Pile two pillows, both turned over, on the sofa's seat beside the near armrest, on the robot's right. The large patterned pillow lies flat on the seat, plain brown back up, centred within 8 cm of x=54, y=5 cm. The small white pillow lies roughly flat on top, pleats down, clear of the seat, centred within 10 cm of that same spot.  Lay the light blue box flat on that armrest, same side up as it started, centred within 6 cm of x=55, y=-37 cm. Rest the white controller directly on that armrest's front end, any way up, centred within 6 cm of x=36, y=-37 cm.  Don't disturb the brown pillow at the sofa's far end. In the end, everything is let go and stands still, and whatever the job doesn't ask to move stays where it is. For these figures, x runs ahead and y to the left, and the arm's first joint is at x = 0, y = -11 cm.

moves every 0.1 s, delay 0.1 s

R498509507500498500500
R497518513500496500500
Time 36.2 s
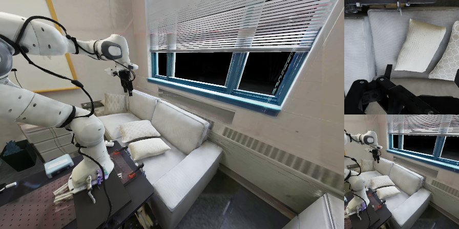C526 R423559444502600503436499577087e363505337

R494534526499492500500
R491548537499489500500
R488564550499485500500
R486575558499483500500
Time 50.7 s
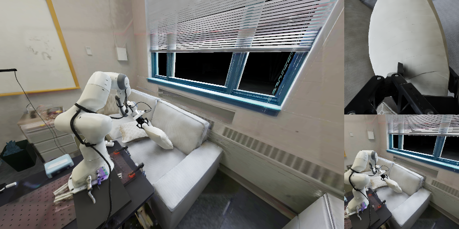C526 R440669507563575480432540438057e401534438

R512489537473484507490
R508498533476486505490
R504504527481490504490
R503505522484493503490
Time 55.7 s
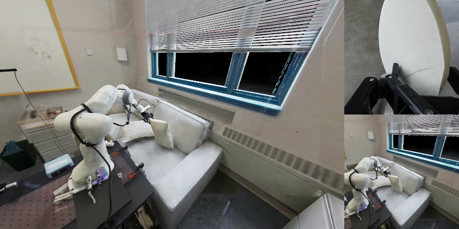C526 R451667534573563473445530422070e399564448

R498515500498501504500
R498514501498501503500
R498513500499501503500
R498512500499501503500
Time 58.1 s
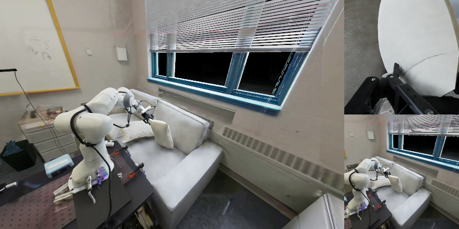C526 R451671535570565471443526422065e400570449

R501499499500500499460
R501499498500500499460
R501499498500500499460
R501499498
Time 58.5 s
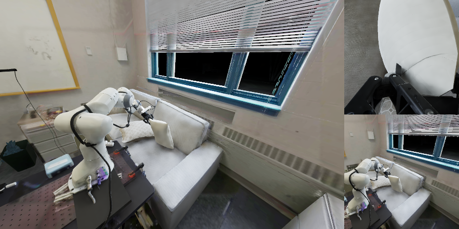C526 R450671535570565471443526422062e400570449

R501499498
R501499498
R501499498
R501499498
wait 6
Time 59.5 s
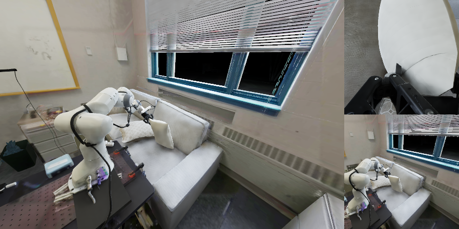C526 R451670534570565471443526422062e400570449

hold
hold
hold
hold
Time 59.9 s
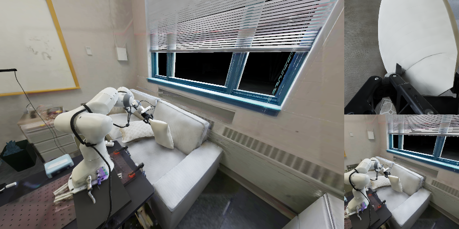C526 R451670534571564470443526422062e400569449

R503498500501500502490
R507495498502500503490
R515489493504501505490
R522484489506502508490
R535476481509503512490
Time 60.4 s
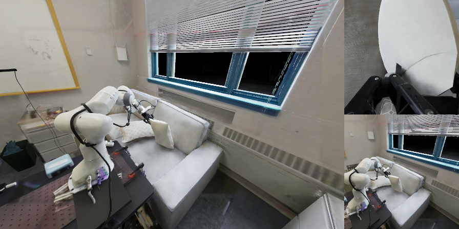C526 R452669533570566471443527422062e402565448

R545470473511505515490
R554468463513506518490
R558469455515507521490
R558473448515506522490
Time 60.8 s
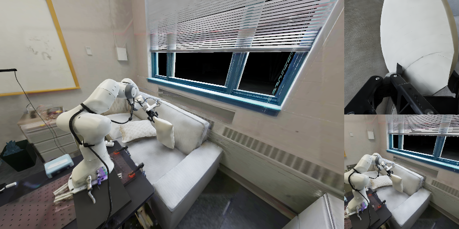C526 R466660528561575476437528427060e411547442

R557478445515505522490
R554483443514504522490
R550487443514504522490
R545489441513503521490
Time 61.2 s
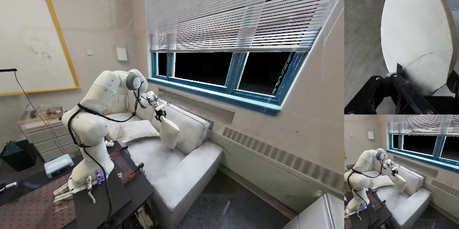C526 R487651513545588486427527437059e426529428

R540490440513503521490
R528483442511510519490
R517476445509517519490
R499467460506526516490
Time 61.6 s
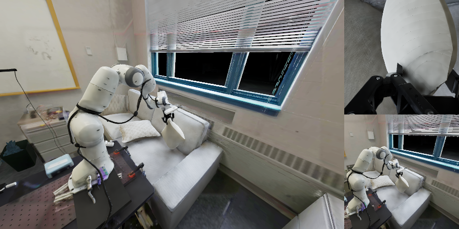C526 R504647491525597495415520452059e435519412

R488460475503532514490
R483455487501536511490
R482453494500539509490
R487457495501540508490
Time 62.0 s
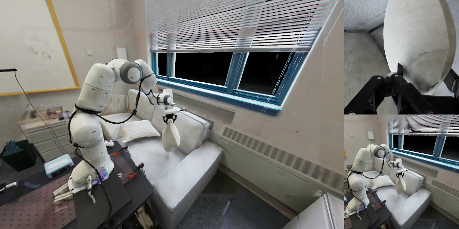C526 R502641480511599490402509480057e435513405

R492462493501541508460
R497468490502542508460
R501473487503543507460
R504477485504543507490
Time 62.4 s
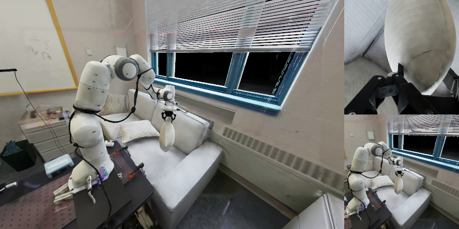C526 R497633474499599487403502523056e432509401

R504480483504543507490
R504482481505542507490
R503483481505542506490
R503483480505542506490
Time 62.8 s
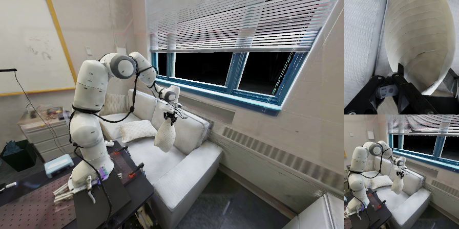C526 R498632464486599493426494568056e431507397

R504483481506542506490
R507484480508542506490
R510485479509542505490
R513487474511542505490
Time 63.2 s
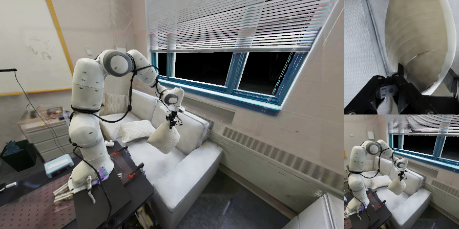C526 R498631455478598502458489590056e430504392

R515488470513541505490
R521492461519538505490
R527494453524535504490
R536500443532526502490
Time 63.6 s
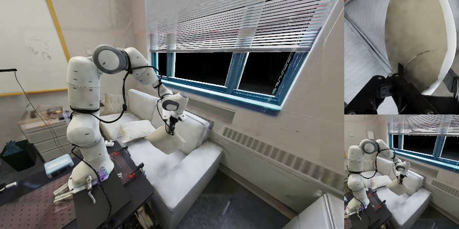C526 R500633442476594523501476597056e428501384

R543505436537518499490
R546513434540512496490
R546520435540508494490
R544531440538505493490
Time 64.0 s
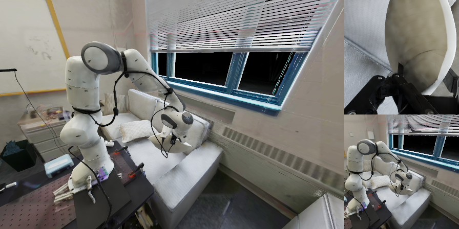C526 R507639415484578561526444579056e435503373

R543541444536504491490
R543550447534503490490
R542556448532503490490
R542560447531503489490
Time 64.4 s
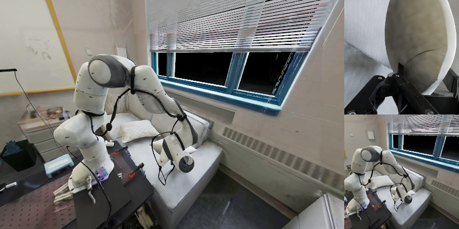C526 R509651396491559580529425559056e449514362

R541562445531504489490
R539562445530505488490
R535563444529506488490
R528562451526507488490
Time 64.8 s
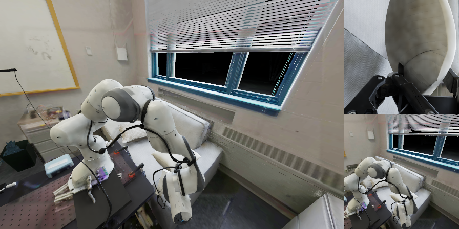C526 R512672375499536593530411534056e464541343

R521560458523508487490
R514557467519509487490
R510552474516510487490
R511546481514509488490
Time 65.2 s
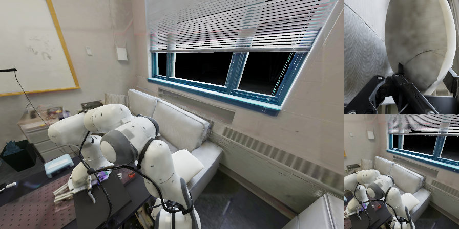C526 R509689363509523597529407520056e466564330

R513540485512508488490
R518530492510505489490
R522523496508503489490
R524511500506502490490
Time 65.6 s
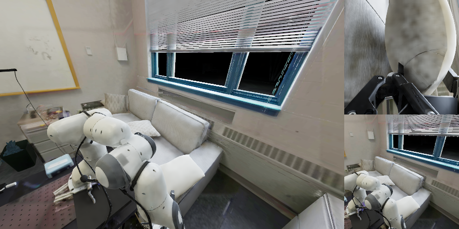C526 R506704359516517597529405512056e463581324

R524501501506501490490
R523494501505501491490
R522492500505501491490
R520492500505501492490
